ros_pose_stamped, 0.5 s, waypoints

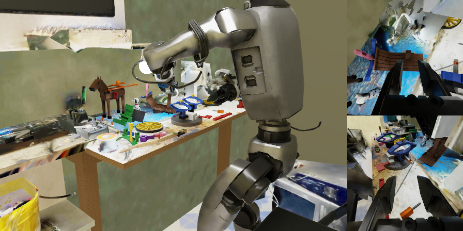R 208 -101 53, 32 90 -31, 94 -34 -1, 37. L 330 7 91, 35 -61 -71, -90 -43 -8, 27. Camera -363 749 302, 64 -71 -29, -74 -67 0
right_pose: {position: {x: 0.2083, y: -0.1007, z: 0.0528}, orientation: {x: -0.662, y: -0.463, z: -0.479, w: 0.343}}
right_gripper: {position: 0.0366}
left_pose: {position: {x: 0.3296, y: 0.0072, z: 0.0908}, orientation: {x: 0.772, y: -0.508, z: 0.342, w: 0.172}}
left_gripper: {position: 0.0267}

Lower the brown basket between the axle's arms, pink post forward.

right_pose: {position: {x: 0.2084, y: -0.1007, z: 0.0530}, orientation: {x: -0.662, y: -0.463, z: -0.479, w: 0.343}}
right_gripper: {position: 0.0372}
left_pose: {position: {x: 0.3370, y: -0.0019, z: 0.0946}, orientation: {x: 0.767, y: -0.513, z: 0.349, w: 0.165}}
left_gripper: {position: 0.0275}
